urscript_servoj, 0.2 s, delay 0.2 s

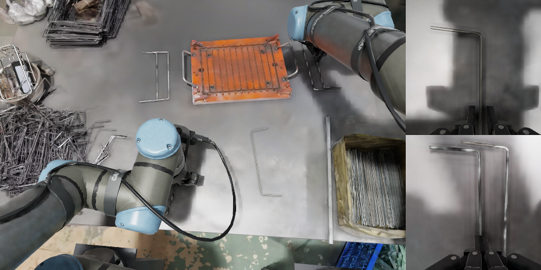R joints -81 -128 -85 -55 90 181, 712 -303 15, 1 1 -100, -14 99 1, 2. L joints -97 -81 -150 -39 91 4, 265 115 8, 3 -1 -100, -19 -98 0, 17. Camera 78 4 750, 40 6 -91, 8 -100 -3
servoj([-1.4157, -2.2378, -1.4802, -0.9587, 1.5680, 3.1526]) # right
rq_move(248) # right
servoj([-1.6988, -1.4053, -2.6158, -0.6822, 1.5839, 0.0652]) # left
rq_move(207) # left

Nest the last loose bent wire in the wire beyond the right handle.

servoj([-1.4098, -2.2377, -1.4837, -0.9560, 1.5674, 3.1580]) # right
rq_move(254) # right
servoj([-1.6989, -1.4087, -2.6198, -0.6764, 1.5839, 0.0650]) # left
rq_move(208) # left
